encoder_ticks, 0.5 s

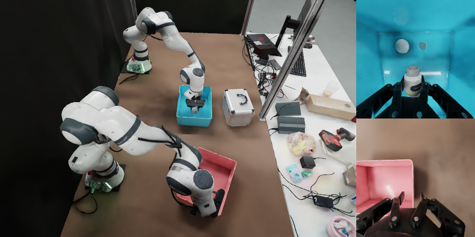R joints -23 6 5 -131 4 137 -1, 504 -686 156, 3 5 -100, -36 -93 -6, 53. L joints -46 42 -1 -94 2 136 43, 477 33 29, 0 1 -100, -100 0 0, 47. Camera 431 -981 1180, -5 62 -78, 100 8 0
1782,2115,2104,560,2093,3609,2038,53,1526,2528,2039,981,2069,3595,2534,47

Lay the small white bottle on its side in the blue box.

1793,2127,2093,575,2101,3600,2031,53,1527,2526,2036,978,2068,3594,2534,7
